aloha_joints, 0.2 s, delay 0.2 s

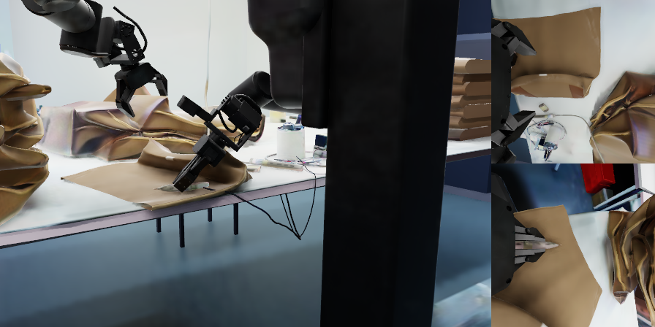R joints -29 -4 89 -105 -54 50 -42, 138 244 28, 25 62 -74, 93 -37 0, 17. L joints -44 80 -56 -118 156 42 51, 331 228 181, 8 -42 -90, 16 -89 43, 106. Camera -819 735 284, 80 -56 -19, -58 -82 0
[-0.772, 1.398, -0.981, -2.055, 2.716, 0.742, 0.891, 0.99, -0.498, -0.077, 1.560, -1.825, -0.944, 0.869, -0.726, 0.16]

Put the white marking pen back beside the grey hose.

[-0.772, 1.398, -0.981, -2.055, 2.716, 0.742, 0.891, 1.00, -0.503, -0.073, 1.517, -1.898, -1.012, 0.945, -0.792, 0.00]
